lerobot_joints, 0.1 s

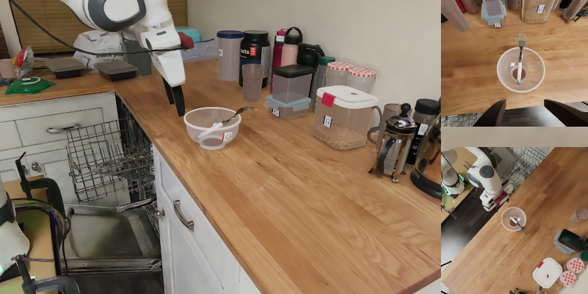R joints -3 -24 8 -146 0 137 57, 464 29 133, 21 -2 -98, -14 -99 -1, 82. Camera 163 -726 430, 44 77 -46, 87 -49 1
{"j1.pos": -3.1, "j2.pos": -24.2, "j3.pos": 7.6, "j4.pos": -146.4, "j5.pos": 0.3, "j6.pos": 136.6, "j7.pos": 56.7, "grip.pos": 100}

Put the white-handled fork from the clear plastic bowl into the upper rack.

{"j1.pos": -6.0, "j2.pos": -19.5, "j3.pos": 10.5, "j4.pos": -144.2, "j5.pos": -4.0, "j6.pos": 144.0, "j7.pos": 63.0, "grip.pos": 100}
